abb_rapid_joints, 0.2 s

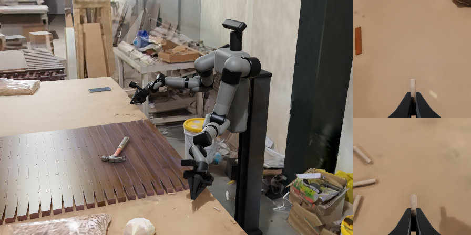R joints 26 49 44 -104 37 42 -10, 376 -618 64, 68 -37 -64, -33 -93 18, 4. L joints -5 -13 52 -104 -40 42 -20, 432 568 71, 50 65 -58, 64 -72 -26, 4. Camera 902 1708 826, -31 -89 -34, -94 34 0
T_ROB_R: MoveAbsJ [26.4,48.5,44.3,-103.7,37.2,42.4,-10.4], vmax, fine, tool0;
T_ROB_R: g_MoveTo 4.1;
T_ROB_L: MoveAbsJ [-4.8,-12.6,51.8,-103.8,-39.8,41.8,-19.7], vmax, fine, tool0;
T_ROB_L: g_MoveTo 3.9;

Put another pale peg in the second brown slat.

T_ROB_R: MoveAbsJ [31.1,52.8,46.3,-111.4,36.2,47.0,-11.8], vmax, fine, tool0;
T_ROB_R: g_MoveTo 0.6;
T_ROB_L: MoveAbsJ [2.2,-12.0,45.0,-112.5,-48.0,44.9,-28.1], vmax, fine, tool0;
T_ROB_L: g_MoveTo 1.2;
